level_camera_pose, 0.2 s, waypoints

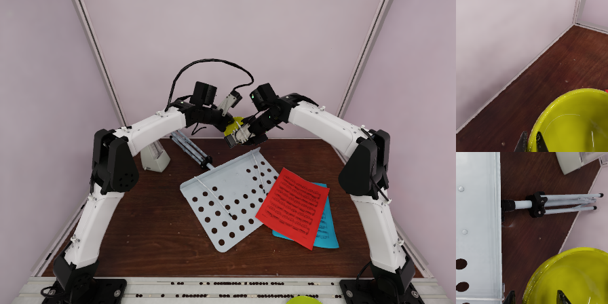R 53 431 607, -52 77 37, -50 -62 60, 34. L 16 396 691, 62 49 62, 65 13 -75, 8. Camera 649, 0 63 78, 100 -1 0
R513608402448577537450438560034 L504599423562549562565513425008

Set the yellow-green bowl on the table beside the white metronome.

R519604398451579535447440561034 L504598422562549561563515424000
